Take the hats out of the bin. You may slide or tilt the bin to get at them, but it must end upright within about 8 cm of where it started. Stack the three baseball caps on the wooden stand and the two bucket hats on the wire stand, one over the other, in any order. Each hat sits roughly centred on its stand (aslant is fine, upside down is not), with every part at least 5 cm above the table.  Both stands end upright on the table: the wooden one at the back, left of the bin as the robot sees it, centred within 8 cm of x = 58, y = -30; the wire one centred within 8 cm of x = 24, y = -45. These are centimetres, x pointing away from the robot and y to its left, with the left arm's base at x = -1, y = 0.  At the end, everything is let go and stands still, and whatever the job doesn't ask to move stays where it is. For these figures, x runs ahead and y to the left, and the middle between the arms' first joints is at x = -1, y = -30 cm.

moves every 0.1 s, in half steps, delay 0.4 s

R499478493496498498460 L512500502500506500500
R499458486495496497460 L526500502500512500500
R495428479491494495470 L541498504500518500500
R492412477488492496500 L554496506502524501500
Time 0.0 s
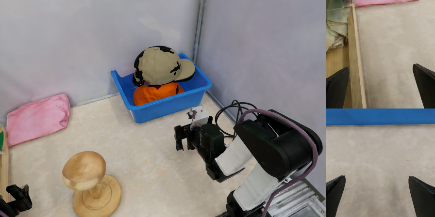C544 R522665390466524591593498535090 L380662328468513594594496533090

R489418474481490492500 L565492510504528502500
R492462473478490491500 L552484509505524503500
R493476467473490486500 L551480511507524504500
R494472465472488485500 L551474511509526505500
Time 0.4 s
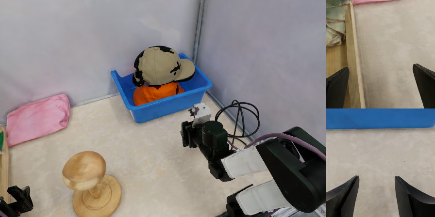C544 R522656388466523591593498536050 L382663327470515594595496531090

R490438463475486487500 L561476512508530506500
R492430473488490493500 L552478509506526506500
R495432470488490493500 L553478507508526506500
R499444463481490490500 L555480507506528506500
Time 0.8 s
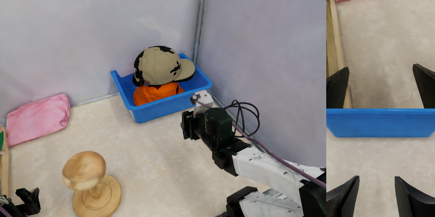C544 R522646385463529588592498539050 L388664328479516597597495522090

R502432462481490490500 L562484506506530506500
R512410461483494493500 L569482507506534506500
R523414456481498492500 L574482505506536506500
R527440458481498492500 L563482504506532506500
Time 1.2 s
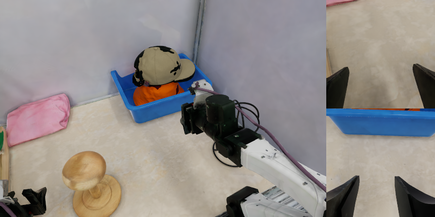C544 R521636382461536585591498542050 L395663329489515598599495512090

R543452457480504491500 L565482501506534506500
R560462455477512492500 L567486497506536506500
R556466462481512492500 L559488495504532505500
R563464461484516496500 L560488493504532505500
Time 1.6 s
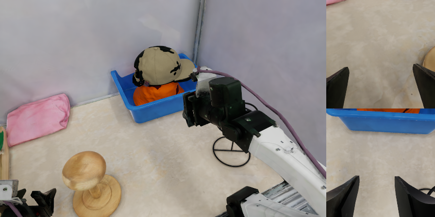C544 R522623377460543581590499544050 L403663329502514599600495499090

R571474460484518496500 L558488492505532503500
R577478461484520496500 L558488492507532504500
R583478462484522496500 L558490488505532503500
R581482462487520495500 L557488487506532506500
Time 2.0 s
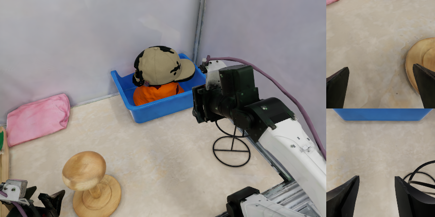C544 R530618373467551579592500539050 L410662329515514598599495486090

R585486463485520494500 L557488487506534506500
R555486468491510495500 L546488490506528506500
R553484469490510497500 L545488488507528504500
R553484472490510497500 L545488488505528503500
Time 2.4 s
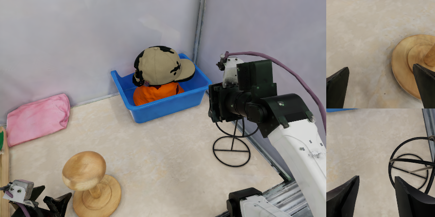C544 R541616370477558578596501527050 L416662329524513596597495476090

R562482472490512497500 L546488486505528503500
R555484477491510495500 L543488487505526503500
R524488485495500497500 L547488484507530504500
R502488492499492497500 L550490483507532504500
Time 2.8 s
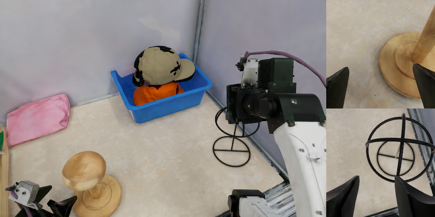C544 R554616365490564576599501512050 L422662327536513593593496465090

R491484495503490499500 L551490481505532503500
R494482499503492499500 L541490486505526503500
R493480501504494500500 L536492487504524505500
R495480502505494498500 L532490490505522503500
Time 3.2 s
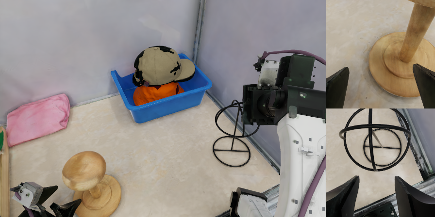C544 R564616362499568573600500502050 L427661326544512589590496456090

R496482503505496498500 L532488490505522503500
R497490501 L531486492507522504500
R498496499 L531486492507520504500
L532484494507520504500
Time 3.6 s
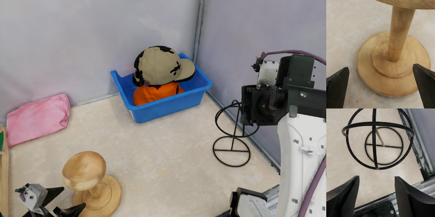C544 R563615361497568573600500505050 L431662324553512584585496447090

L526484498508518502500
L519484499508514502500
L512484502508510502500
L510484503508508502500
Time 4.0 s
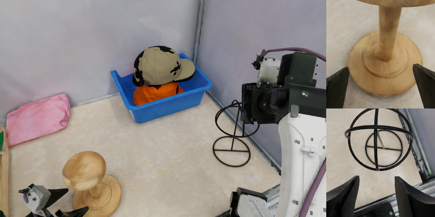C544 R563614362496567574600499506050 L434662322558513581582496442090

L509484505507508504500
L509484505507508504500
L509484505508508502500
L506486506506506501500
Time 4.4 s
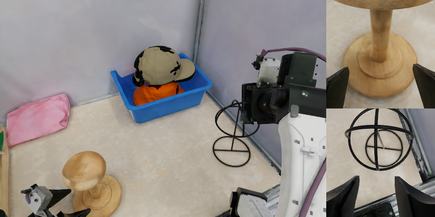C544 R563614361496567574600499506050 L436662321560513579580496440090

L503490506
L500494504
L500496504
hold
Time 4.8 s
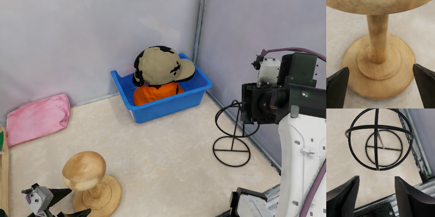C544 R563613361496567574600499506050 L437661321562512577578497437090

hold
R501508507 L504500509
R499518515 L510502515
R497534528500502500494 L519502528500498500493
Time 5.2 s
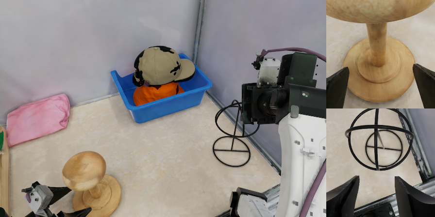C544 R563613361496567574600499506050 L437660322564511576577498436090

R496552541500502500494 L523508542500494500493
R497562548499506502492 L523508551500492500489
R502560553500508500500 L523506555500490500494
R503550554503508499494 L516502551498488499478
R505544550503508499500 L513500548499488497482
R507534542504508500494 L503504533497488496460
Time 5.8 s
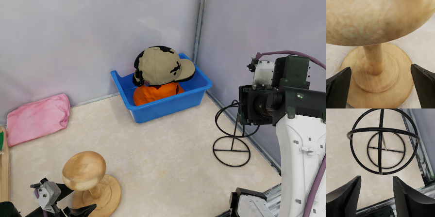C544 R561618364494568573600499509044 L442661325567511574574500433083

R506524535504508500500 L497510519495490497460
R507518526504508500500 L496506507496492498460
R504514518503506499500 L494502506497494496468
R505514512500506500465 L493502505497494496472
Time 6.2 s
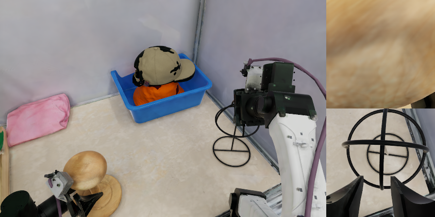C544 R560625369494569573600500509038 L446660332566511575575502434058

R504514509500504500465 L493502505497494496472
R503516506498504499477 L493502505497494496472
R502516505497504501495 L495502504499494497490
R503514504497504501495 L495502504
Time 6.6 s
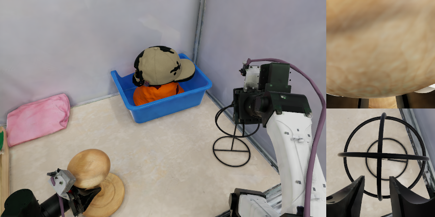C544 R561626373495568574600500507035 L447661333565511575576501434029

R502514501497502501495 L496502503
R501512498 L497490501
R502510496 L497480501
R501508494 L498462499
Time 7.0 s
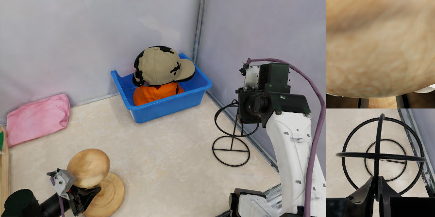C544 R561626373496567574600499506005 L447661333565511576576500435029

R499506493 L498448499
R499504493 L500446500
R497494494 L503452504506504501490
R494484494 L503454511513506500490
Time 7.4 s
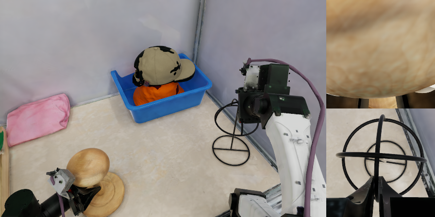C544 R561626374496565576600499506005 L446661333563511577577499437029

R492478494 L505456512515506501490
R492478494 L506456510518506500490
R491474491 L506456510518506500490
R491468491 L506456510518506500490
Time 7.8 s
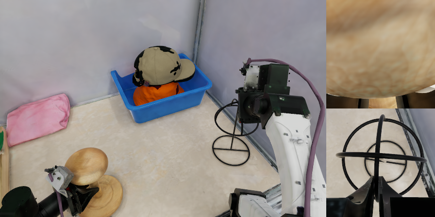C544 R561626374496565576600499506005 L445660332561517577579494439028

R491462491 L506456510518506500490
R490458493 L507458508516506499490
R491454495 L507460508516506499490
R491458495 L506468506513506500490
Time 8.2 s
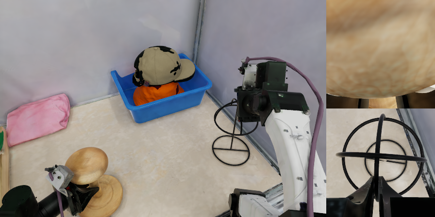C544 R560626374497567574600499505006 L446660332561517577579494439028

R493460496506500501495 L504480505511504501490
R496460500509500500495 L501488503506502501490
R496460503509500500495 L499492502
R496460503509500500495 L498494504
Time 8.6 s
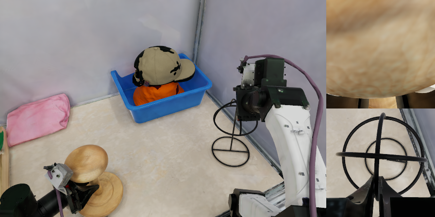C544 R560626374497570571600499505006 L446657333562515577578496438028

R496460503509500500495 L498494504
R499462506511500501495 L496496503
R501466512512500499495 L496498503
R501474512512498499495
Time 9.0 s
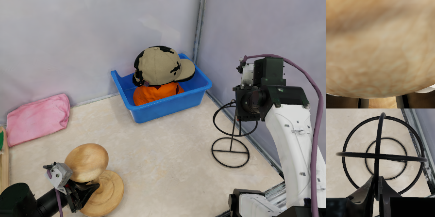C544 R559626373497571570600500505005 L447655333564513576577497436028

R502482510509498500495
R502490510507498499495
R501490507507498499495
R500490509507498499495
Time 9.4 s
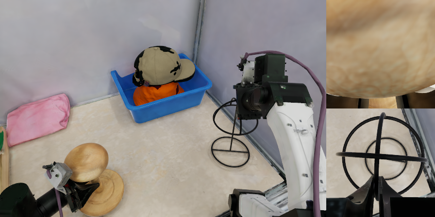C544 R559623372497571571600500505005 L447655333564512576577498436028

R499492506
R500496504
hold
hold
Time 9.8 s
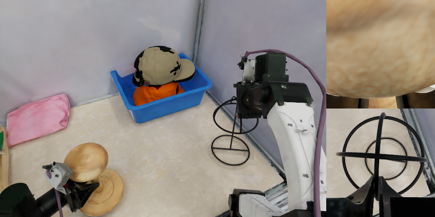C544 R559622373497570572600500505005 L447654333564512576577498436028

R500504500
R501504498
R501504498
R501504498
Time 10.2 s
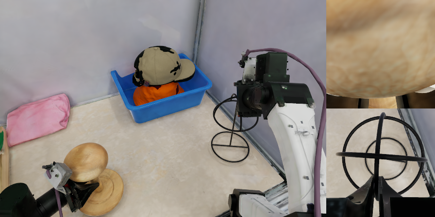C544 R558620374496568574600500505005 L447654333564512576577498436028

R501504498
R501504498
R501504498
R498504499
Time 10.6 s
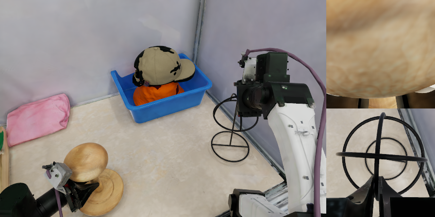C544 R559620374496567574600499506005 L447654333564512576577498436028

R498504499
R498504499
R480502491497496501495 L492500519500496500490
R460500486498492499495 L486500535500492500490
R435498477498486499495 L476502562500486500490
R419496469499484502495 L467514580497482501490
R430498465497488501495 L467524575494482499490
R435500465496492500495 L464524576494480499490
R436502466494494499495 L463520578494480499490
R443500470496496498495 L468516574496482500490
R442498469498498499495 L465516579494480499490
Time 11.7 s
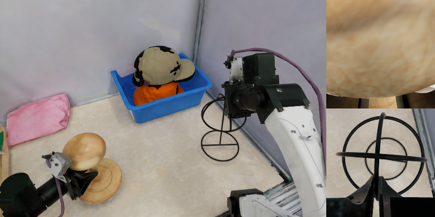C544 R547619372486566574598499520005 L444652342560510580580501440028

R444496473499498497495 L463524578492480498490
R449496477499500497495 L465532570488482496490
R446496478499498497495 L463538573487480495490
R445496480501500498495 L463540573487478495490
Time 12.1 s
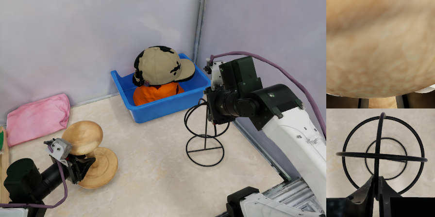C544 R535619367477567571595500531005 L439652353554509584584502446028

R449494480503500499495 L468536569487480495490
R447496481503498499495 L465534574487480495490
R446496483504500500495 L463532575487480495490
R448494486506500501495 L464532572487480495490
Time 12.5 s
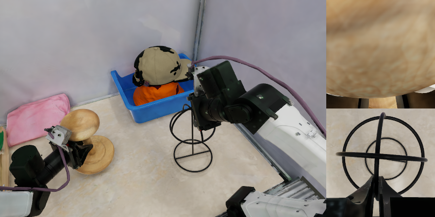C544 R522620361470568567591499542005 L434651367546507589589503454028

R443492488506498501495 L462534573487478495490
R444492491507500504495 L461538574487478495490
R448490495507500504495 L465538570487480495490
R453492495509500505495 L463538573489478494490
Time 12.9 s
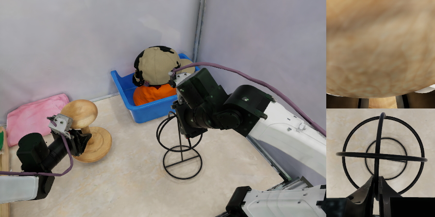C544 R512622356465570562586499550005 L429652379538508592592503461028

R460492499509502505495 L461538574489478494490
R470492502509504505495 L466534564489480494490
R479498505508506502495 L468536560489482494490
R488504510506508501495 L469538554489482494490
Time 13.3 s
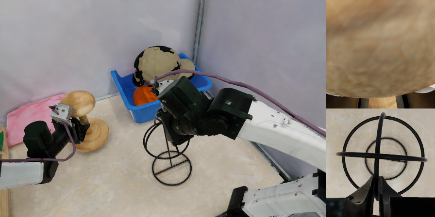C544 R502624351460570559582499557005 L424652391530508595595503469028

R496512512507510499495 L477544544491486495490
R502518510505510498495 L480552533491488495490
R506520510505510498495 L488558514491492495490
R510520507505510496495 L493558505491494495490
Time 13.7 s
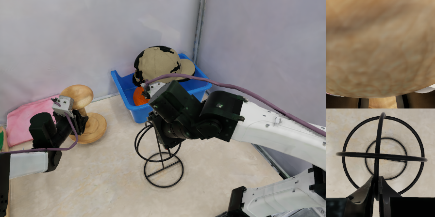C544 R497624350456569558580500560005 L420654402523509597597503477028

R510514507505510496495 L496546503494496494490
R510508507504510497495 L496530503498496495490
R511508508504510497515 L498522504
R511508508505510496515 L498520504
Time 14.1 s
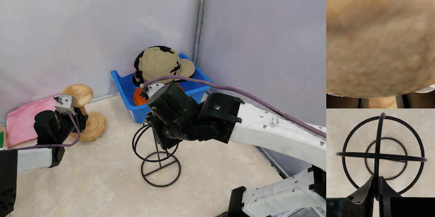C544 R496625350456568558580501560005 L417659406518511598598502481028

R510508507505508496514 L499520502
R513514500501506494500 L499520502
R513518498497502492500 L499520502
R512514495497500494500 L499520502
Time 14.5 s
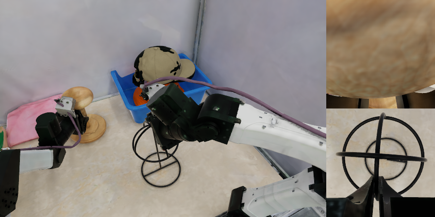C544 R495625351456567560581501559012 L417661407518512598598501482028

R507510495496498495500 L500518500
R508500493496498495530 L501518498494498499514
R509488491497498496530 L500518496494500499506
R510458485497498496522 L500518496494500499540
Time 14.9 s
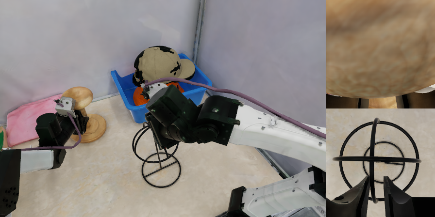C544 R496625352458565563583499556019 L417661407518511598598501482028

R510426481 L500534491488500498533
R508406481 L503552486480500499526
R516404495503498499500 L499550459480502499500
R529416504502498492500 L494546434480502499500
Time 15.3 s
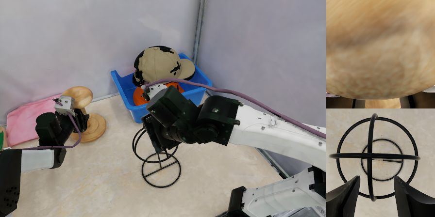C544 R497626351460567562583497556048 L416658408517505598599501483040

R541440533506492485508 L490538407482500495500
R547460557512486481508 L483498399492498494500
R543482556510482481506 L486454425504498493500
R534492556512472481508 L489434444512496486500
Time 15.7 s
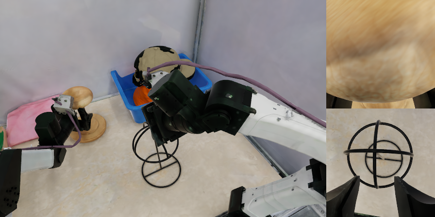C544 R498613349457565562582499557049 L416660407517506598599501483070

R524494558513466484508 L492442455511496479500
R522496570516464486506 L494466447506494472500
R510498557515468490500 L493482453501494476500
R505500559515464490508 L492480455502492474500
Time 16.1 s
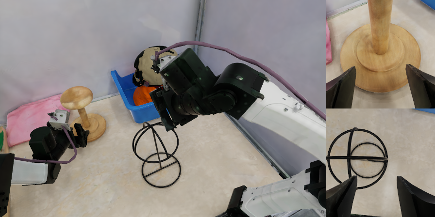C544 R506609357464566565583491555057 L414666394514515598599497486070

R504498565516462491508 L492472455505492473500
R512500581517462489506 L489468449505490469500
R505502568515468490500 L488470458504490475500
R498502569517464489507 L486468459505488473500
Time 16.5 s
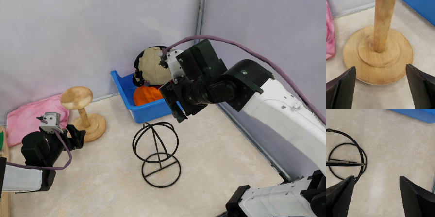C544 R513610367465567566578481560065 L413662388512510599598486489070

R498502572517462489507 L488470455506488472500
R507504585520462488505 L488474446503488468500
R506502571518468491500 L488478455502490474500
R501502571519464490505 L487474457505488473500
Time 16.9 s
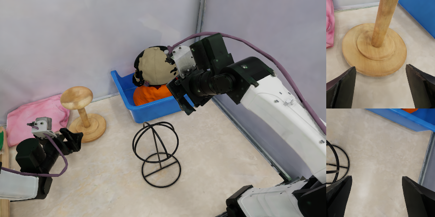C544 R519611377464566566571474565072 L412660383509508599596474493070

R500500572522462489505 L486474454504488471500
R509500586523462487500 L486480445503488468500
R518504595525462486505 L483478441503486465500
R515502596526460484500 L483474441503484463500
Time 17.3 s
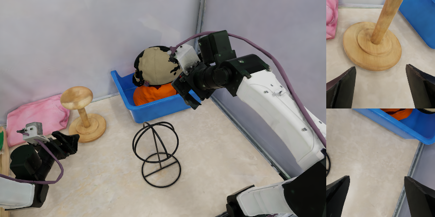C544 R523613387463565566563466569078 L411658378505505600592462498070

R510496593528458485500 L485474442503486463500
R507494594531458485500 L485476442503486463500
R508490597533456484500 L482478441503484463500
R507480594534458486500 L483484441503486465500
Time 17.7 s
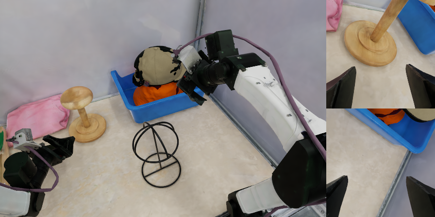C544 R528617398462565565553457574085 L409657371500504600586449502070

R509476598537458486500 L484484440502484462500
R509472602538456484500 L484484440503484461500
R505470593537458486500 L485486442501486464500
R508474597538458484500 L484488440502486462500
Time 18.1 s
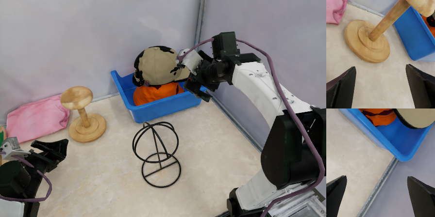C544 R533623408460566564540450577086 L407654365494503600577436506070

R508478597538456484500 L483490439501484460500
R505476589537458486500 L486496441499486463500
R510478593538458484500 L486496441499486463500
R510480593539458482500 L485500438498486461500
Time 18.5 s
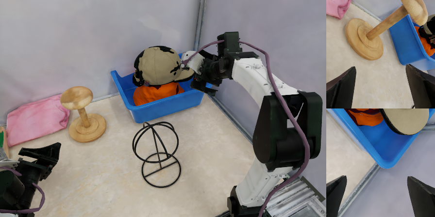C544 R538627421457564564523439576086 L405650357487502599563423510070

R506474587537460486500 L486512441495486463500
R511480590536460483500 L487518439491486461500
R511482587536458483500 L487520439489486460500
R510480584535460485500 L488526442488488462500
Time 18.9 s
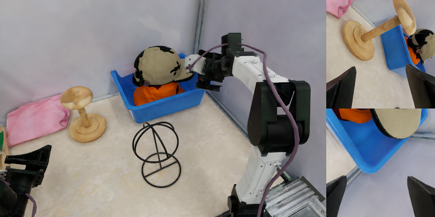C544 R542630433454562564506431572086 L403646350481501598548413510070

R502476560528468490500 L485528438487486459500
R493472535521474495500 L489534440487488459500
R485462519518480500500 L491540441485488460500
R484460514516484504500 L493542453485492469500
